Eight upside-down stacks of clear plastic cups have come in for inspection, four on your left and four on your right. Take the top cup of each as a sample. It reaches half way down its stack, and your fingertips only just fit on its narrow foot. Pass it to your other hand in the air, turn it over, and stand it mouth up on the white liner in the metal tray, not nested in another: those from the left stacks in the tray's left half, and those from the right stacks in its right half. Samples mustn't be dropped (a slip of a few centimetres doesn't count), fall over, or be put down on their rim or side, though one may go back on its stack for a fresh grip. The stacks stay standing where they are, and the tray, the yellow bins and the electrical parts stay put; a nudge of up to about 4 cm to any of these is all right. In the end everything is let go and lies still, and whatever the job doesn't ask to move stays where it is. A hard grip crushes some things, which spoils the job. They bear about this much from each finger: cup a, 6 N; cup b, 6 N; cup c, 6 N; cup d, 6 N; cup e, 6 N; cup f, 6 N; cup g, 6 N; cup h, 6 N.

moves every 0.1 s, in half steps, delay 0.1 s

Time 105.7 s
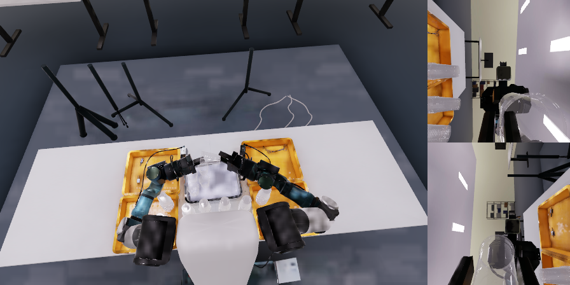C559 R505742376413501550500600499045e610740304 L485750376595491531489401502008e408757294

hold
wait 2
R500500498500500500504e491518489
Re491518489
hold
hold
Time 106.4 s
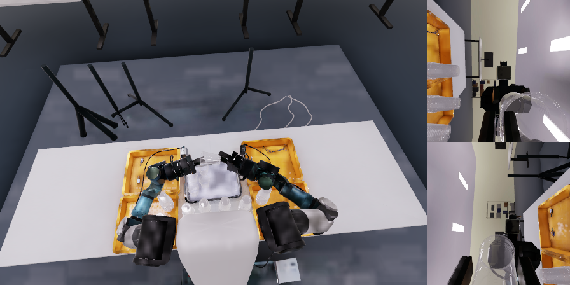C559 R505742377414501550500600500047e609741303 L486750375595491531489401502008e408757294

hold
hold
R506500500 L494498502
R512500501 L490498501
R520500502 L488500503
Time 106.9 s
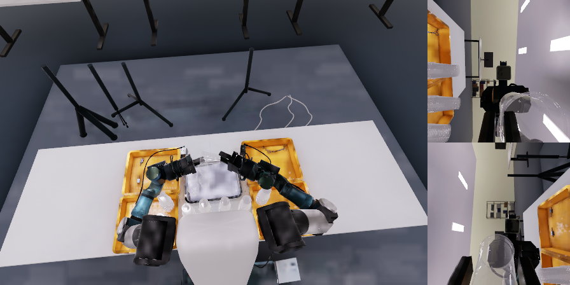C559 R505742376413501550501600500048e609742302 L485750376595491531489401502008e408757294

R524500504 L486502503
R522504502498492496500 L494506504502498506500
R516508495499486492500 L502508504503500512500
R517510493499478486500 L510512503504502520500
R515516489500470480500 L514514505506500525500
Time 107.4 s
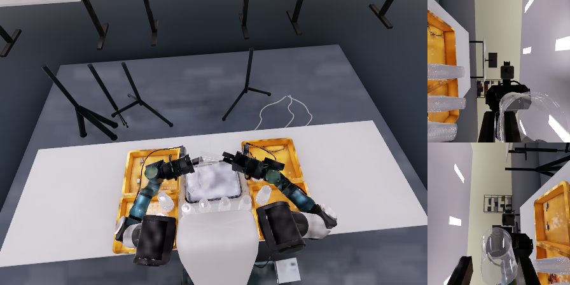C559 R510744374408507539507600499048e608744300 L484752377595498531498400500008e405755296

R517512491502470478500 L514514503506500525500
R515512489502470478500 L514516503506502525500
R515512489504468476500 L514516503506502527500
R515510491506468476500 L516514503506502527500
R515512489508468479500 L516514503506502525500
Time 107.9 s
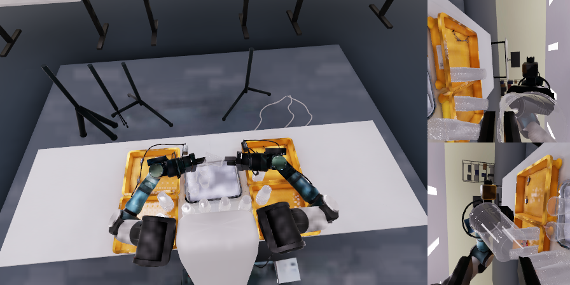C559 R513747370404524514525597505048e609739308 L487756378594517531519402496008e401749300

R515514487508468479500 L514514503506502525500
R515514489508468479500 L514516503506502527500
R513512489510468481500 L514514505506502525500
R513514487512468481500 L514514505506502525500
R513514487512468481500 L514514503506502525500
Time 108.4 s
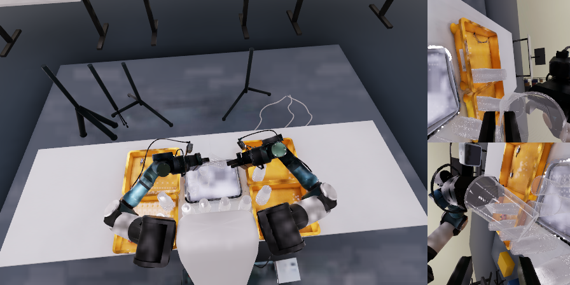C559 R517751366411543486539589524048e607732320 L491761380587538531543410491008e398741309

R515514489512468481500 L516512503506502525500
R515514489514468481500 L516514503506502527500
R515514489515468483500 L514514503506502527500
R515514489517468485500 L514514503506502525500e518496527
R513514487517468485500 L514514505506502525500e522498528
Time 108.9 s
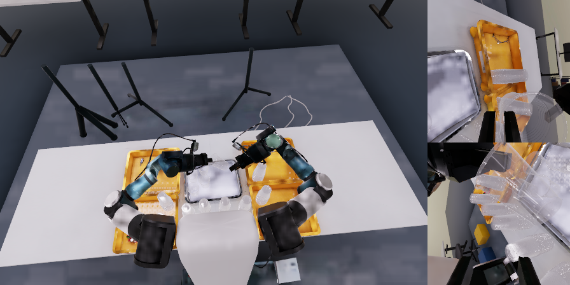C559 R521754362424558469542579545048e604728328 L493764381577555533561422486008e399737316

R511514487517468485500 L518512503506504525500
R513514487519468487500 L518512503506504525500
R513514487519468489500 L518514503506502525500
R513514487519468489500 L516514503506502525500
R511512487519468489500 L518512501506502525500
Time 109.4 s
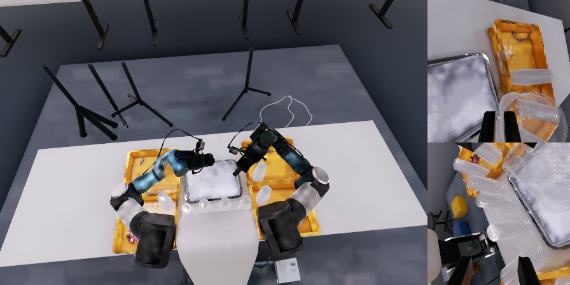C559 R525758359442571461533565569048e601724333 L496768382563570535577439482008e405735324

R511512485521466492500 L518514503506502525500
R511514485521466494500e501476510 L518514503506502525500
R513514485521468494500e508472507 L516514505504502524500
R517514487523468494500 L516514503504502524500
R515514487522468498500 L516514505506502525500
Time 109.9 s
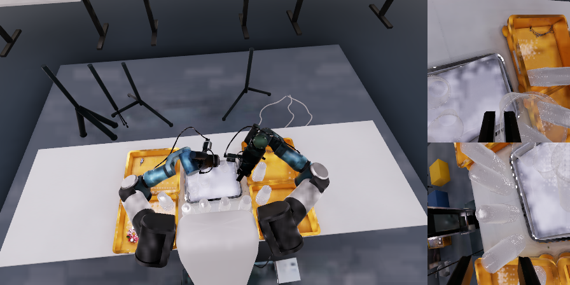C559 R528762354460583461510546588048e600720336 L500772384544581538590462478008e415733332

R515514487522468498500 L516514505506502525500
R517516487522468498500e514478495 L516514505506500525500
R517516485522468500500e517474493 L516516503506502525500
R517514487522468502500 L516516503504502522500
R515514487522468504500 L514514505503500518500
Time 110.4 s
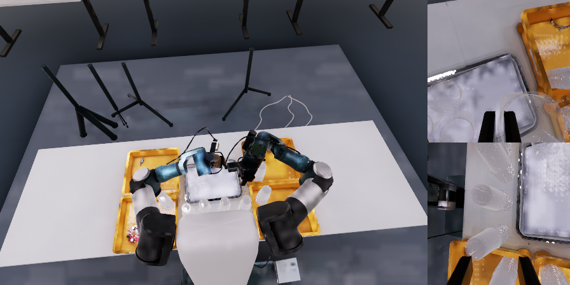C559 R531765351470590468485529595048e603717335 L503776385527587542595482476008e425731338

R515514487522468504500 L516514505503500510500
R515514487522468506500 L516516505502500506500
R515514487519468508500 L516516503
R515514487519470508500 L516514505
R515514487515476507500 L516516505
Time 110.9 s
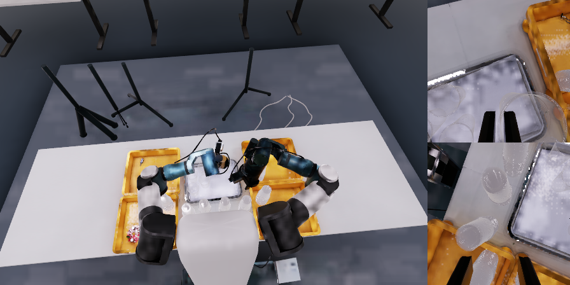C559 R535769348473593477455509589048e608716330 L506780387520588543596490476008e432731340

R515514485513480507500 L516516505
R517514487508488505500 L518516503
R517514487 L516514505
R511508493 L510510503
R509508493 L510508503e510512495
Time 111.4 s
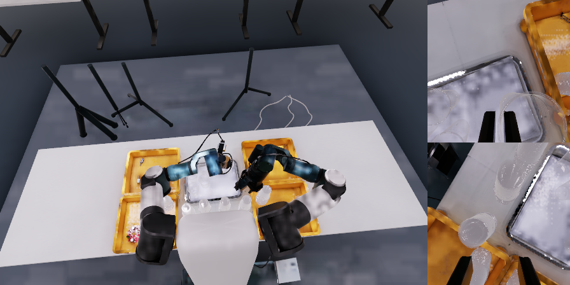C559 R538772344471594480444500583048e612714324 L510783388520588543596490476008e436732340

R511510493 L512510503
R511510491 L512512501
R509508493 L510510503
R509508493 L510510501
R510508495 L510510501
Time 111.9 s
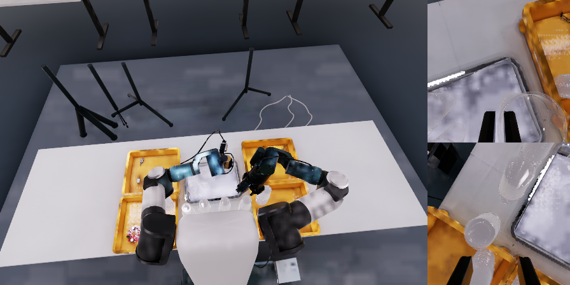C559 R540774342471594480444500583048e614713322 L512785389520588543596490476008e438734340

R508506495 L508508501
R506506494e503508490 L508508501
R506506496e503510490 L508508501
R504506496 L508506501
R504504496 L506506500
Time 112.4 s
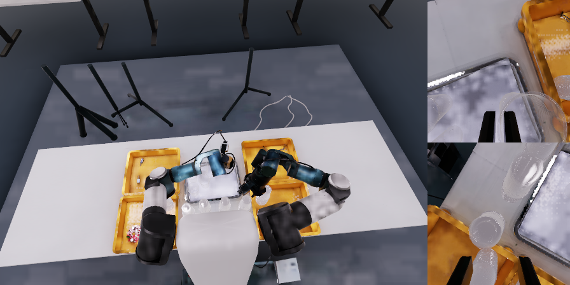C559 R542776341471594481444500583048e615714319 L513787389520588543596490476008e440735340

R504504496 L506506500
R506504496 L506506500
R504502498 L506504500
R504502500 L504502500
R504504500 L506502500
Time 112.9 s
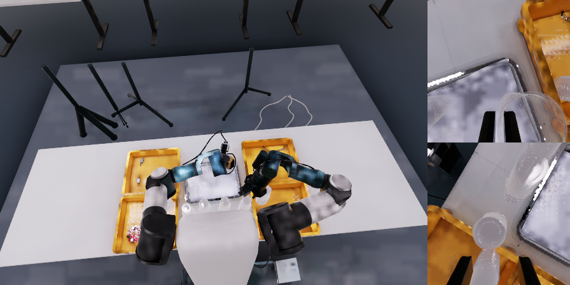C559 R543777339471594480444500583048e616713318 L514788390520588543596490476008e441735339

R504504498 L506504500
R504502498 L506504500
R504502498 L504504500
R504504498 L506504500
R506504498 L506504500
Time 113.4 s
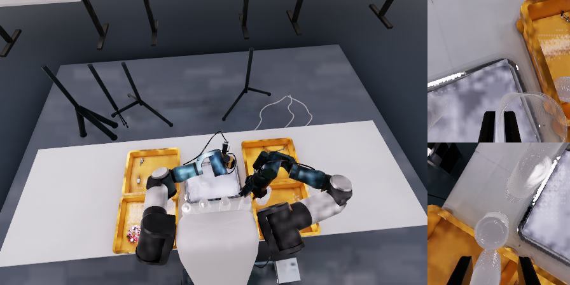C559 R543778339471594480444500583048e617713317 L515789390520588543597490476008e442735339

R506502498 L506502500
R504502500 L504502500
R502502500 L504502500
R504502498 L504504498
R504502498 L504502498
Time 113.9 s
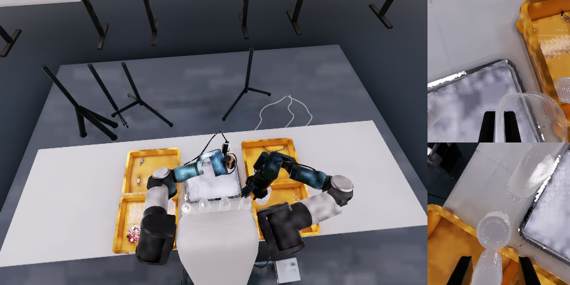C559 R544778338471594480444500583048e617713317 L516790391520588543596490476008e443735339

Re500510498 L504502498
Re498510498
hold
hold
hold
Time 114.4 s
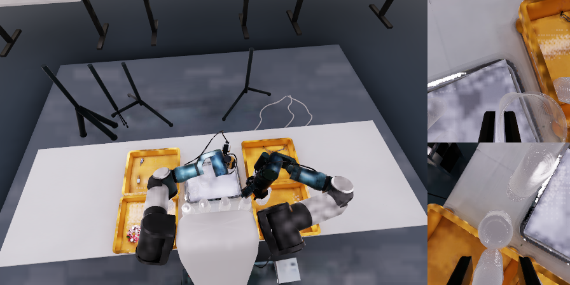C559 R544778338471594481444500583048e617714316 L516790390520588543596490475008e443736339

R496502498 L500504500
R492504495 L500508500
R487506491 L500518500
R481508486 L500524498
R479508484 L498526498
R481508484 L500526500
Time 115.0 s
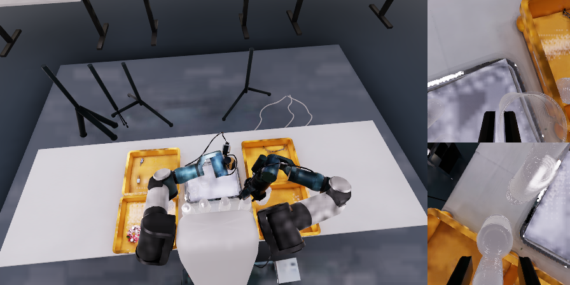C559 R542780336471594481444500583048e616716317 L516793390520588544596490476008e444737338

R481508486 L500526500
R481508486 L500526498
R479508486 L498526498
R479508484 L500526498
R481508486 L500526498
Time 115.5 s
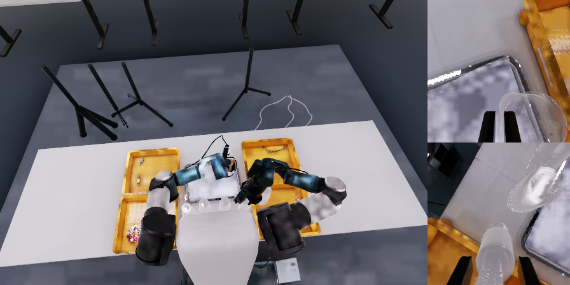C559 R536782332471594481444500583048e614721318 L516801391520588544596490476008e445739337

R483508487 L500526498
R491512493 L498526500
R496514498 L498524500
R500512500 L500516498
R502512498 L500514498
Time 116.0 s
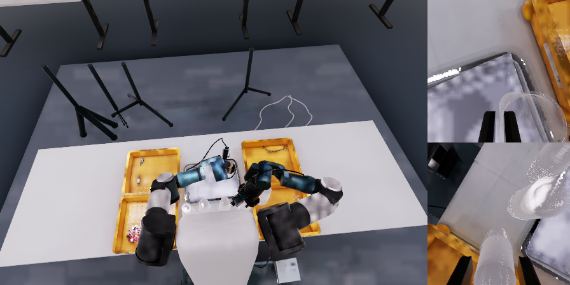C559 R534785330471594481444499583048e612724319 L516806390520588543596490476008e446741336

R502512500 L500516500
R502514500e500494504 L498518500
R502508500e502490506 L500510498
R504504504 L500508498e500494506
R502502504 L500510500e500492506
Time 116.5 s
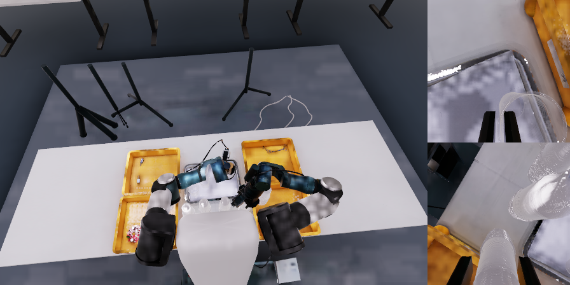C559 R534787330471594481444500583048e612724319 L517809390521588543596489475008e446742335

L496506504
L496502502
R500500502500500498495 L496500502500500500512
R500500502500500498495 L496500502500500500512
L498500502500500500508
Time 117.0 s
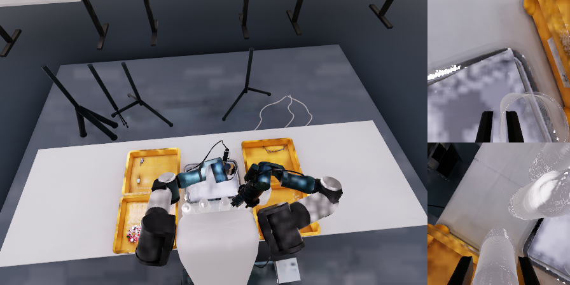C559 R534787331472594481444500583045e612724319 L516810390520588543596490475018e446741336

hold
hold
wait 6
R500490498 L498490500
R500478500 L498478500
R500470502 L502472500
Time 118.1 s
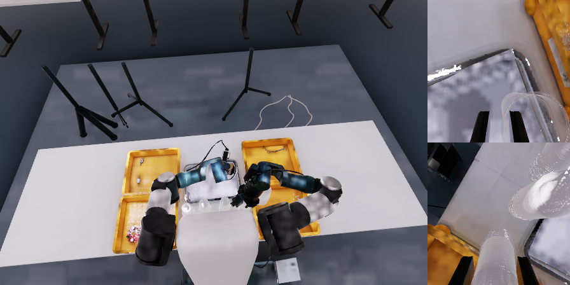C559 R534785330472594480444501583045e612723320 L516808390520588543596490475020e446741336

R502470502 L502472500
R502482502 L502482500
R500494502 L500494500
hold
hold
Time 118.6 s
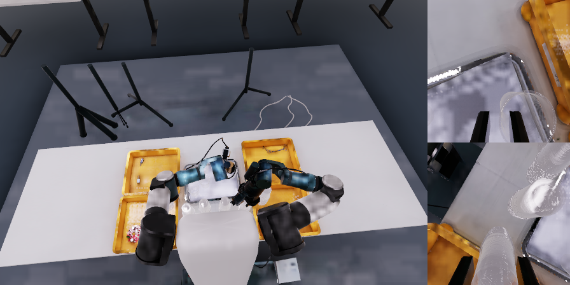C559 R534782330472594481444500583045e613720321 L516805390521588543596490475020e445739337

hold
R500482500 L500482500
R500466500 L500466500
R502434502 L502432502
R502410502 L502410500
R500414506 L504410504
R500428506 L504424502
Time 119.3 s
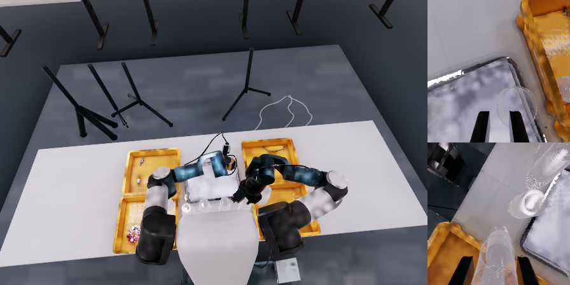C559 R534767330472594480444501583045e613714323 L516791390520588543596490475020e442734340

R499460508498508498500 L500456500498500494500
R501486512492516495500 L500480500499500488500
R501498514485524493500 L496494498497498484500
R499500516483530491500 L498492496496498480500
R497500518481532492500 L496492496494500477500
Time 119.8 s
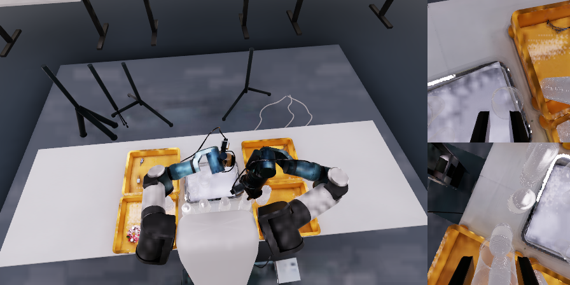C559 R535760333473594477457509590045e612710326 L516782390528586542595481476020e438732341

R497500518479532492500 L494492496494500477500
R497500518478532494500 L494494496496498478500
R497500518478532496500 L494492496496498480500
R499500518478532496500 L494494496496500480500
R499500518478532498500 L496492498496500478500e474524476
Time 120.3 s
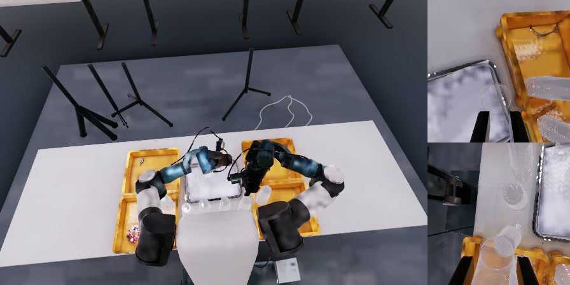C559 R534760337470590468486529595045e610711328 L515780389545581538589461478020e429736337

R497500518478532500500 L494494496494498477500e476524476
R497500518476534500500 L496492496494498477500
R499500516476534502500 L494492498496498480500
R499502516478534502500 L494492496496498478500
R499502518478534504500 L494492496496500478500
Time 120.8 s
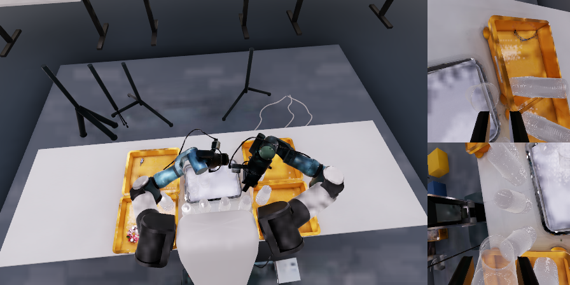C559 R533759342459582460513548587045e610713328 L514778388560572535580443481020e422740331

R498500520479534506500 L494492498496498480500
R500500520479534506500 L494492498496498480500
R500500520479534508500 L494492496496500478500
R500500520479534508500 L494492498494498477500
R500500520479534508500 L494494498494498479500
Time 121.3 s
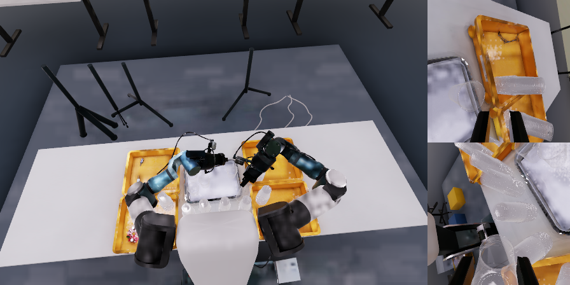C559 R532759346442571461533565569045e613714324 L513775387573560533567427483020e417743326

R500500520481532513500e512516475 L492494497496498480500
R500502520481534513500e512518471 L492494499496498478500
R498502520483534515500 L492494499494498477500
R498500520483534515500 L492494499494498479500
R500500520483534515500 L492494499496498480500
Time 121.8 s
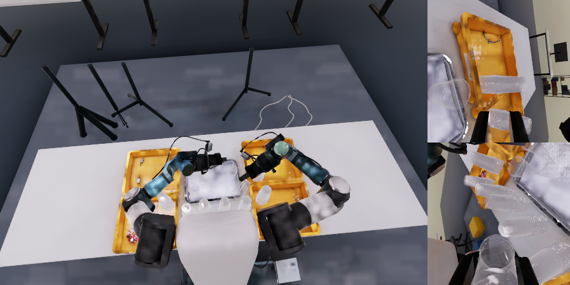C559 R531758352424557470542579545045e616717317 L512773386584545531551415487020e414746321

R502502520485534517500 L494494498494496479500
R503502518487534517500 L496494496494498477500
R503502518487534517500 L496492498496498478500
R501500518488532519500 L492494499494496477500
R498500520490532519500 L494492498494498477500
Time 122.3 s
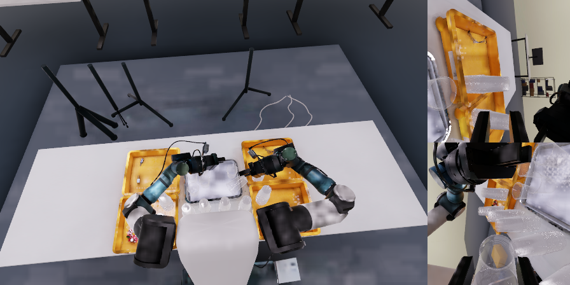C559 R531758357410541489539590521045e619720309 L511771385591530530534406491020e414751315

R498494522490532519500 L491488493494498479500
R500488524492530519500 L489480493494498479500
R501492516495520514500e498524472 L491486493497500486500
R499488518497522514500e496528470 L489482491497500486500
R498478530496530520500 L481472488495498482500
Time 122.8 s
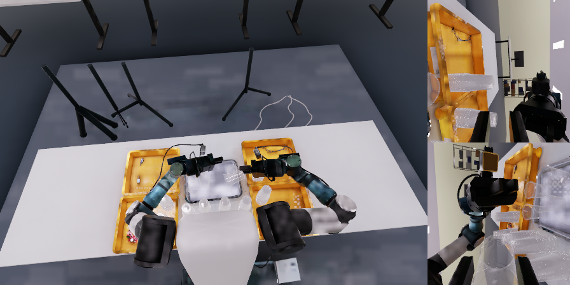C559 R531756363404527511528596507045e619725300 L508767383594516530518402495020e415756309

R499474534496532524500 L479466484494498477500
R499474534496532522500 L479466484494500477500
R499474534498534522500 L479468484496500478500
R499474534500534524500 L477466484496498478500e511518467
R500480528500526520500 L481472486495498482500
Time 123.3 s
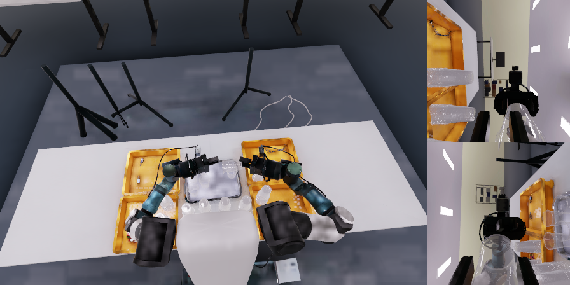C559 R530749374409506541507600500045e616734291 L502758379595497530497400500020e416759301

R500484522501520514500 L485476491497498484500
R501490512501512508500 L492488495499500492500
R502496504 L498496498
hold
hold
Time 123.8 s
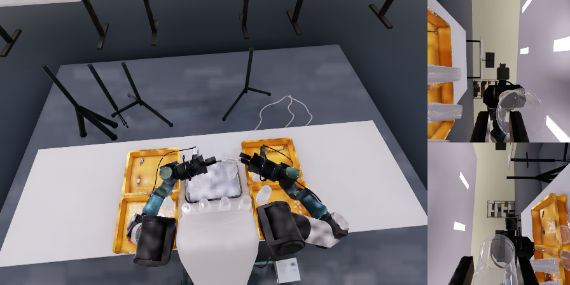C559 R530746376413500549500600500045e613739288 L500755377595491531490400502020e417761298

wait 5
R496498500 L506496498
R490494501 L510492497
R478486500 L520486496
R470480502 L527482494
R474482500 L525484492
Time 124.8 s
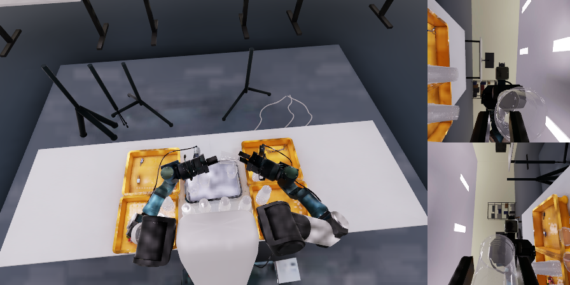C559 R527744378414500550500600500045e614738289 L503752377595491531490401502020e417761298

R480488500 L517490493
R488494499 L508496497
R494496498
L500502500500498500488
L500502500500498500488
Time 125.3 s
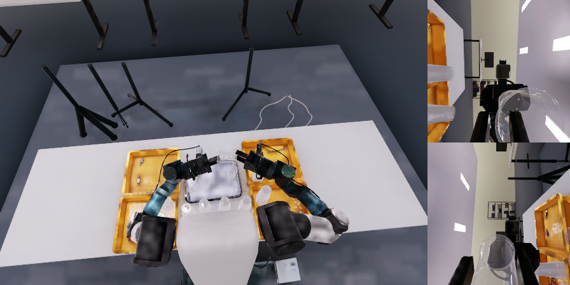C559 R525743378413500550500600500045e614737292 L505750376595491531490401502014e417761299

L500504500500500500494
hold
hold
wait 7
R500500500500500500505
R500500500500500500505
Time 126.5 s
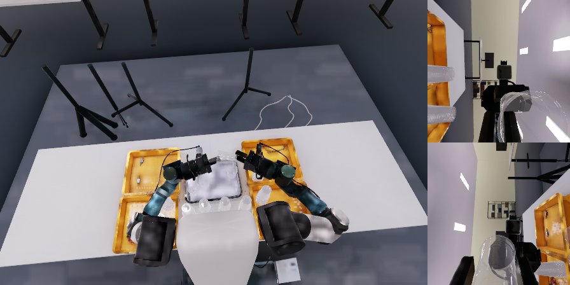C559 R525742378413500550500600500044e614737292 L505751376595491531490401502008e417761299

hold
hold
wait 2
R508500501 L496500500
R514500501 L492500501
R522502504 L488500501
